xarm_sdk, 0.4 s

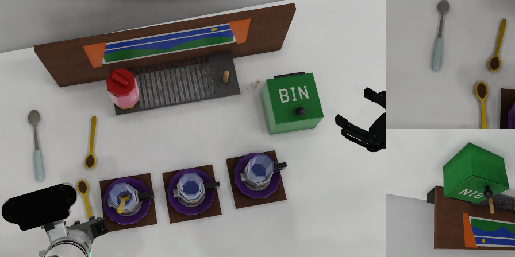R 377 -247 210, 76 49 -42, -54 84 0, 61. L 288 226 64, 33 4 -94, 13 -99 0, 21. Camera 174 51 929, 29 -5 -96, -16 -99 0
right.set_servo_cartesian([377.4, -247.4, 210.0, 179.9, 64.9, -147.2])
right.set_gripper_position(833)
left.set_servo_cartesian([287.9, 225.9, 64.1, -179.9, -19.7, 7.3])
left.set_gripper_position(287)

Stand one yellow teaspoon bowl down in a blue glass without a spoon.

right.set_servo_cartesian([377.4, -247.3, 210.1, 179.9, 64.9, -147.1])
right.set_gripper_position(832)
left.set_servo_cartesian([291.0, 226.2, 41.8, -179.9, -19.6, 7.4])
left.set_gripper_position(276)
